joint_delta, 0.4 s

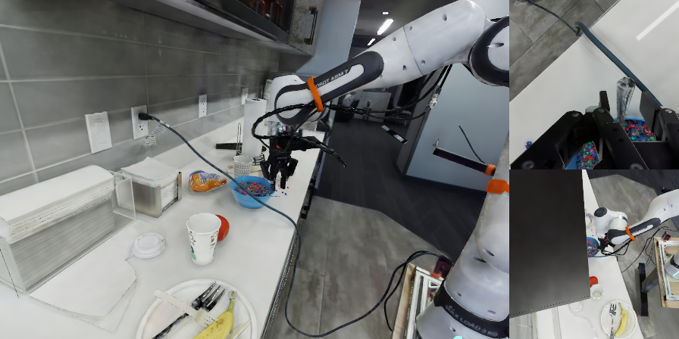R joints -12 8 9 -117 1 118 20, 541 -21 126, -13 4 -99, 41 91 -2, 37. Camera 198 637 500, 51 -76 -40, -80 -60 11

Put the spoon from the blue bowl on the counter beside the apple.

R496549502513512515494499
